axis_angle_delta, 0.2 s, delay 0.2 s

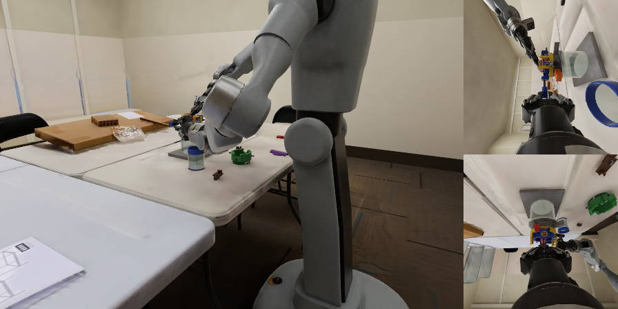R 521 2 172, 5 88 -47, -100 6 1, 4. L 519 106 152, 91 -42 0, 0 0 -100, 18. Camera -246 975 371, 49 -82 -29, -86 -51 0

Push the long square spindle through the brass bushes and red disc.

right position: 0.0 0.0 0.0; rotation: -0.65 0.26 0.71 0.1; gripper: 0.3
left position: -0.1 -0.7 0.0; rotation: -0.72 0.25 -0.64 0.6; gripper: 0.0
